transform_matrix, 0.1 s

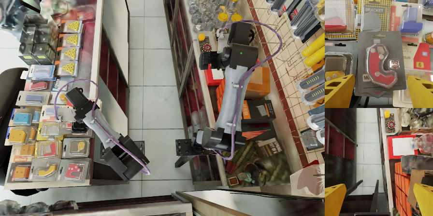R 275 -226 325, 49 0 -87, -1 -100 -1, 93. L 123 375 114, 3 59 -81, 100 3 6, 73. Camera -156 24 994, 35 -4 -94, -5 -100 3
right matrix: 0.870 -0.006 0.493 0.275 -0.008 -1.000 0.001 -0.226 0.493 -0.005 -0.870 0.325; gripper: 0.093
left matrix: -0.060 0.998 0.027 0.123 0.810 0.032 0.586 0.375 0.584 0.057 -0.810 0.114; gripper: 0.073

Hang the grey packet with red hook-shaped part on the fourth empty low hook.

left matrix: -0.023 0.999 0.037 0.125 0.809 -0.003 0.587 0.378 0.587 0.043 -0.809 0.097; gripper: 0.072
